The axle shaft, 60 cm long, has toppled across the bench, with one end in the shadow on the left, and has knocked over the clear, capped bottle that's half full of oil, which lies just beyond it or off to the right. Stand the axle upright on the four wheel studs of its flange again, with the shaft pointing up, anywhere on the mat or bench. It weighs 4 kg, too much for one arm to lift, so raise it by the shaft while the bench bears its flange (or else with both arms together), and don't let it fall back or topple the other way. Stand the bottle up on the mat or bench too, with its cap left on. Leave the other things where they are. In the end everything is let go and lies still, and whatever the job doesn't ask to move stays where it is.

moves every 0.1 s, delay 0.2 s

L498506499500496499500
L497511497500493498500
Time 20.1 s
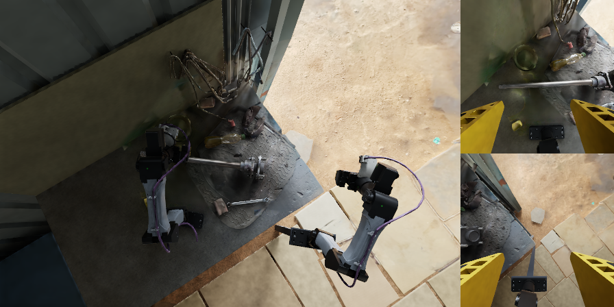C578 R616762283508588546599498485093 L443762313509588546598500482093

L492525494501483495494
L488530492503475493494
L484534492505467492492
L481534497507463492495
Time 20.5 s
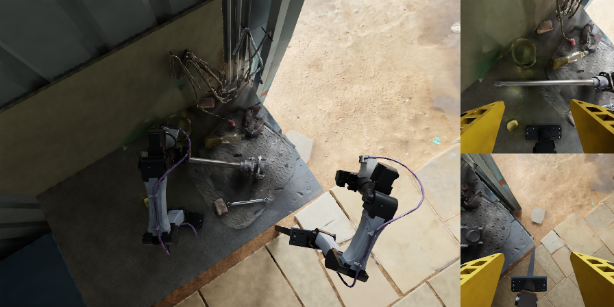C578 R616762283508588546599498485093 L443770311508590543599496488090

L479535502507460492493
L477534504507459491495
L477532506508458491492
L477532506508458492494
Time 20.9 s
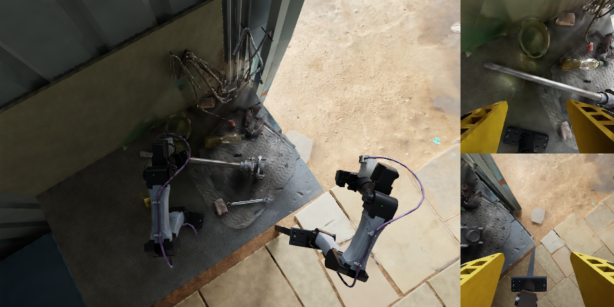C578 R616762283508588546599498485093 L439785306501590543597489521081

L477530508508458492493
L476529509508458492495
L475529510508458492493
L475530511508458492495
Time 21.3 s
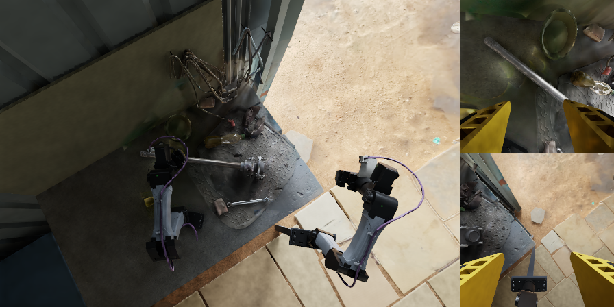C578 R616762283508588546599498485093 L435799306493590542581481555071

L475531512506458492492
L475532513505458492494
L475530514505459493493
L475528513505460493495
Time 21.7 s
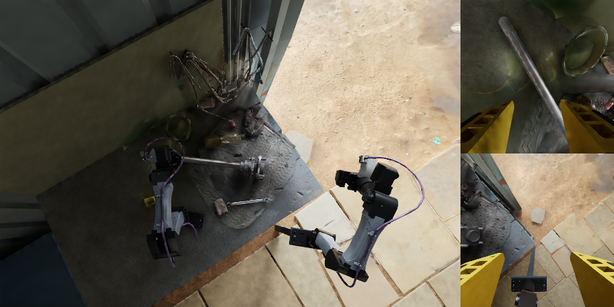C578 R616762283508588546599498485093 L429811307486591540553473580062

L479520511505467495500
L482514509505473497500
L487507505504482499500
L490503502502489501500
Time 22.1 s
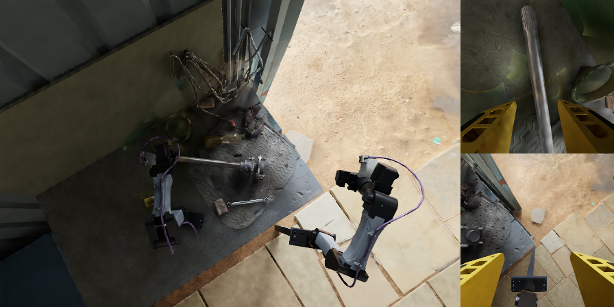C578 R616762283508588546599498485093 L425820311481592535521469593057

L492502499500493501500
L493503497499495502500
L493503497499495502500
L493503496498496502500
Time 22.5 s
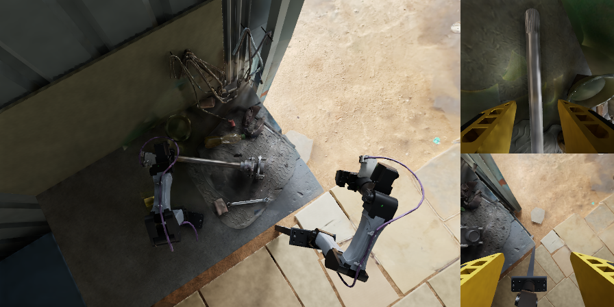C578 R616762283508588546599498485093 L424821313479591537512465593056

L494503496498497502500
L496502497
L498501497
L499501498
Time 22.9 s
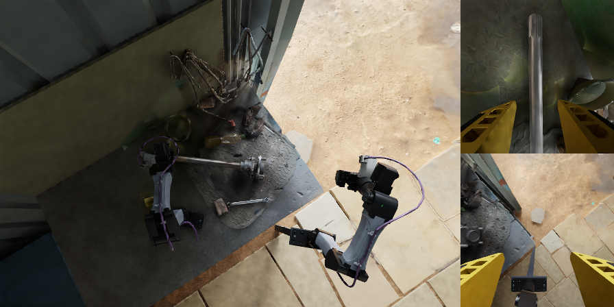C578 R616762283508588546599498485093 L422821312477591535510466594056

L500501498
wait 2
L497514504
L494527508
L491534513
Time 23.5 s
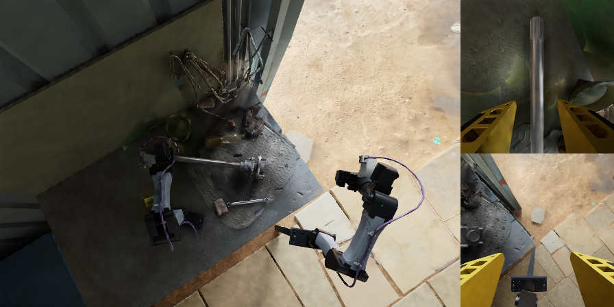C578 R616762283508588546599498485093 L421822312476591535509467594056

L491530518503502500500
L493517522506503501500
L496515516504504500500
L499504514505504500491
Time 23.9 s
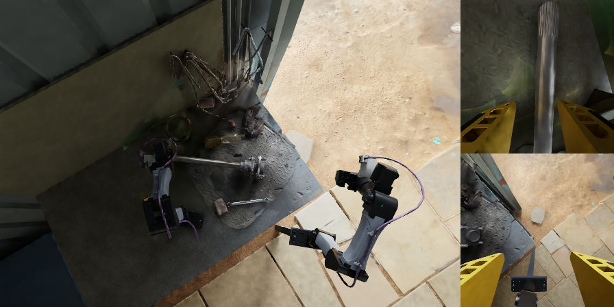C578 R616762283508588546599498485093 L418834313475592530506470595057

L501502511504504500491
L503501507502504499500
L503501506501504499500
L504501505501504499500
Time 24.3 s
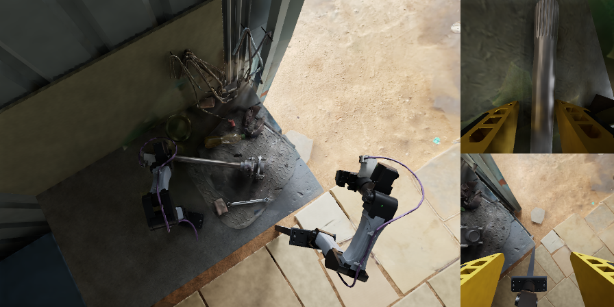C578 R616762283508588546599498485093 L417835316474591533506468594048

L504501505501504499500
L504501505501504499495
L503501504501503499495
L503501503
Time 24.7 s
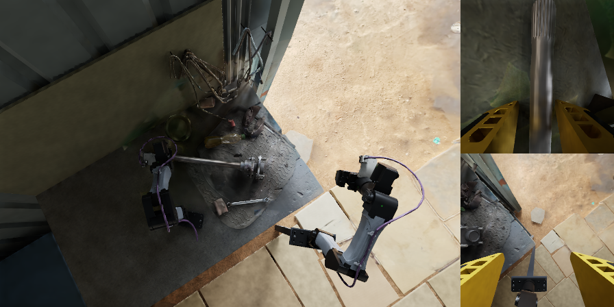C578 R616762283508588546599498485093 L417835316474591534507467594047

L503501502
L502501501
L502501500
L502501499500501499494
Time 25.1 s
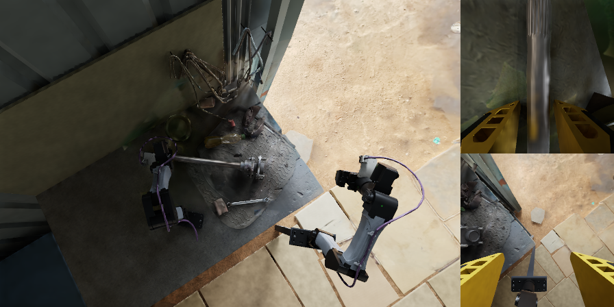C578 R616762283508588546599498485093 L418835317475590535509466594044

L502501499499500499494
hold
hold
hold
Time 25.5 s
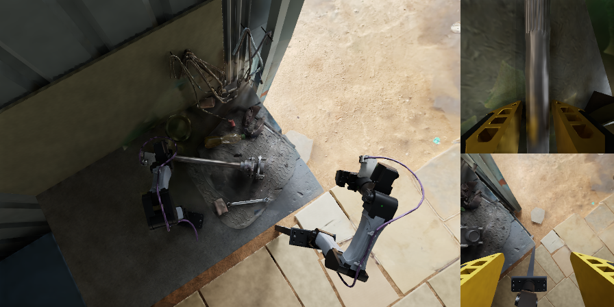C578 R616762283508588546599498485093 L418835317477591535509466594038

hold
L499500499499499500462
L499500499499499500462
L499499498499499500474
L500500498499499500473
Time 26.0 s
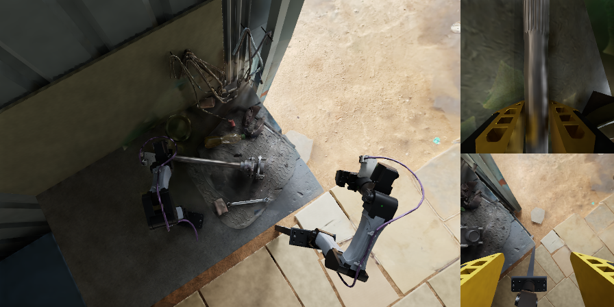C578 R616762283508588546599498485093 L418835317477590536509466593028

L500500498499500500473
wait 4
L494481511506499505490
L489462523513497509490
L483433528518494516490
L477403533523491523490
L479372532528489529490
L480345535535487534490
L486339534535488535490
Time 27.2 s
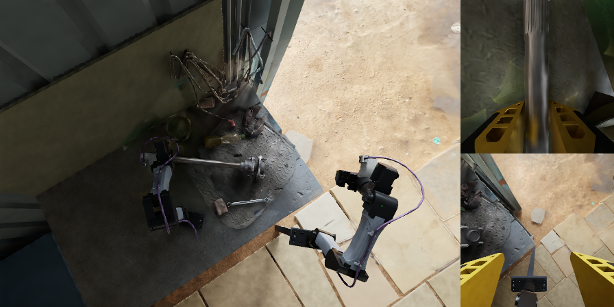C578 R616762283508588546599498485093 L418831316471590532510470595028

L491339534536488535490
L496341537536490534490
L500343536537491533490
L503347534537491532490
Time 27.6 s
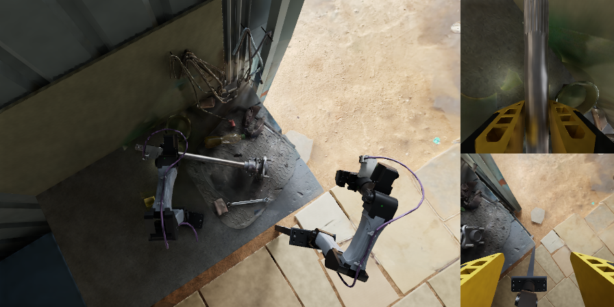C578 R616762283508588546599498485093 L422806319454581536520470593028

L504351534537491531490
L503355531538490531490
L502357526539489530490
L502359522540489529490
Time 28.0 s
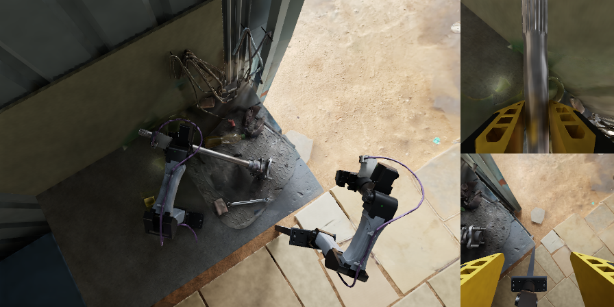C578 R616762283508588546599498485093 L435780328444569547538471588028

L503358520540489528490
L504358519541489527490
L505357516542489525490
L507359510543490522490
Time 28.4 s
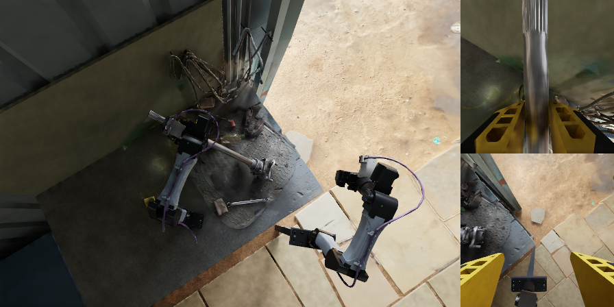C578 R616762283508588546599498485093 L446765336441559555550473582028

L508360506544490519490
L512360501546491515490
L515360499547491511490
L516361495547493506490
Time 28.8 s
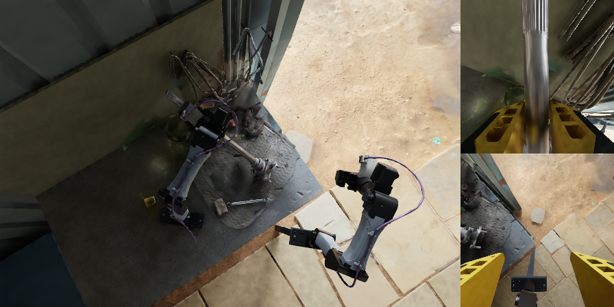C578 R616762283508588546599498485093 L464749347445545570568476569028

L517362492548494500490
L514366487548495495490
L512368484547497489490
L508369481546498485490
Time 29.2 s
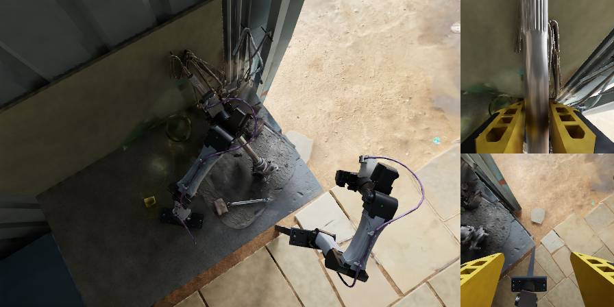C578 R616762283508588546599498485093 L482738352454534582582479554028

L506369478546500482490
L505368475546503479490
L506368472545505477490
L510366466547509476490
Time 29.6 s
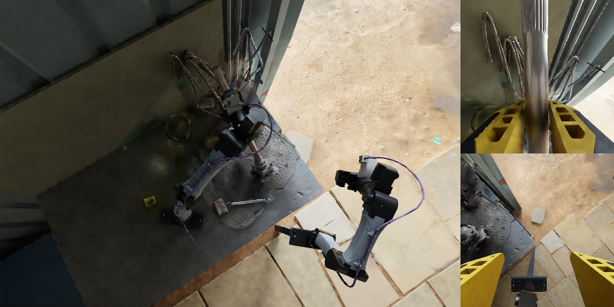C578 R616762283508588546599498485093 L498730353469523592592482535028

L516362461548514475490
L525360451550520476490
L534358441552527476490
L543360429554535478490
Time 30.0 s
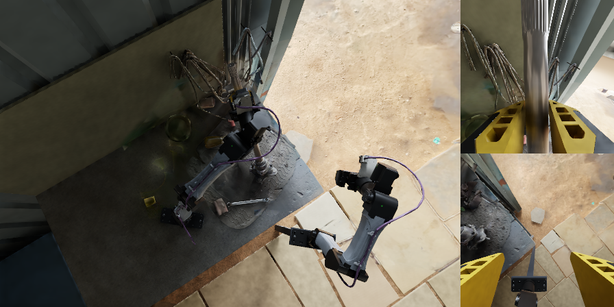C578 R616762283508588546599498485093 L508726353480517596596484523028

L551363418554542480490
L560376405552550483490
L567390394549556487490
L568424393541556494490
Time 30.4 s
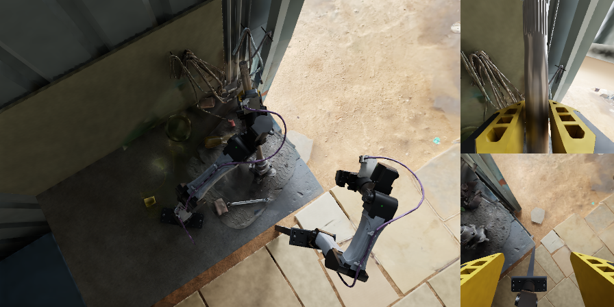C578 R616762283508588546599498485093 L516724353489508599598486512028

L565459399531553502490
L539467407528540501490
L515476427523524500490
L495484447518511498490
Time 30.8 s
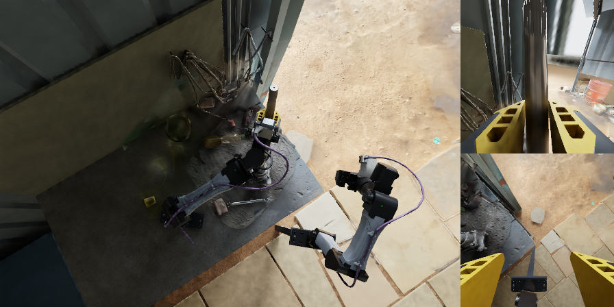C578 R616762283508588546599498485093 L536715327535486593593490464028

L488489458514504498490
L493494469511502500490
L494498479507501500490
L496499489505500501490
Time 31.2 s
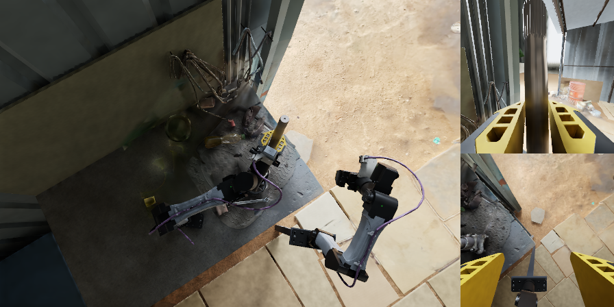C578 R616762283508588546599498485093 L537713310549473583585495448028

L497499493504500501490
L497499496504500501490
L497499496504500501490
L497499496503500501490
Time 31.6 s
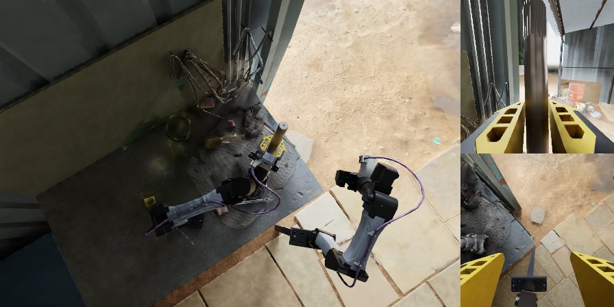C578 R616762283508588546599498485093 L537713307549471582585496448028

L497499496503500501490
L498499497503500502490
L498500498
hold
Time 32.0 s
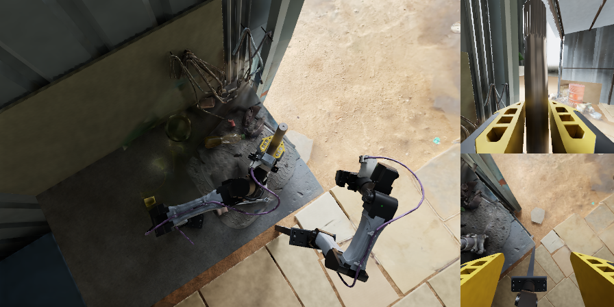C578 R616762283508588546599498485093 L537713306549469582585496448028

hold
hold
hold
L500500494501501502490
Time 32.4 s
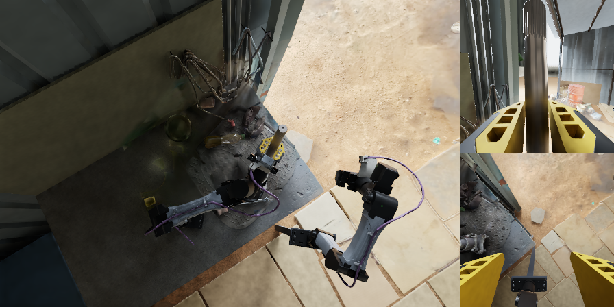C578 R616762283508588546599498485093 L536712305549468581585497447028

L500500489501502503490
L499500478502503503490
L498500470503503503490
L497501465504503503490
L498501464504503502490
L500502469503503502490
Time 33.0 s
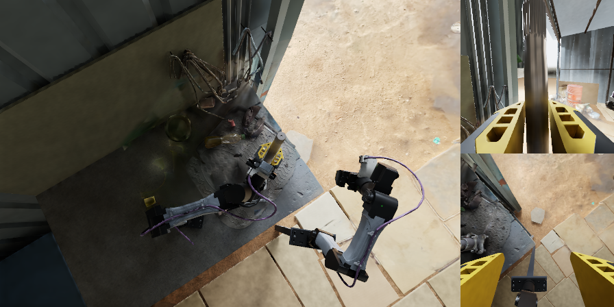C578 R616762283508588546599498485093 L535712299551467579584499445028

L502503471503503502490
L505503473502504503490
L507504477501504503490
L507505483500504503490
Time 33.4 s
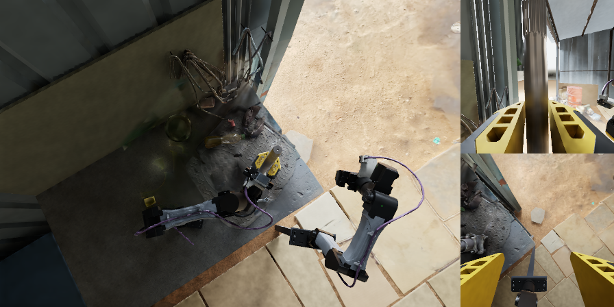C578 R616762283508588546599498485093 L533712292551463577584500445028

L507505486500504503490
L508505488499504503490
L508505489499504503490
L508505489499504503490
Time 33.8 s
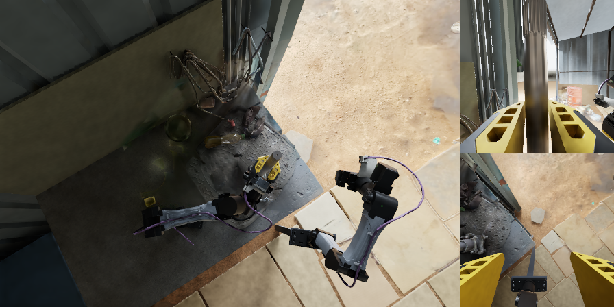C578 R616762283508588546599498485093 L532712290551462577584501445028

L508505489499504503490
L508505490499504503490
L508505492499504503490
L508505494499504503490
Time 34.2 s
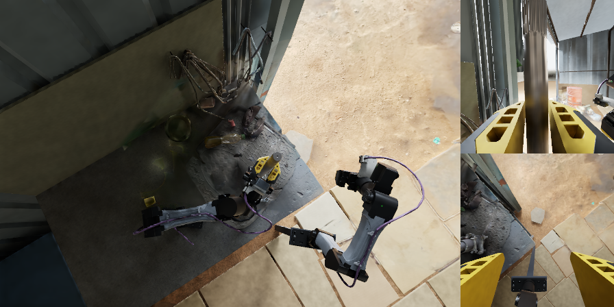C578 R616762283508588546599498485093 L532712289551462577583501445028

L507505496499503502490
L507505498499503502490
L506505499
L506505500
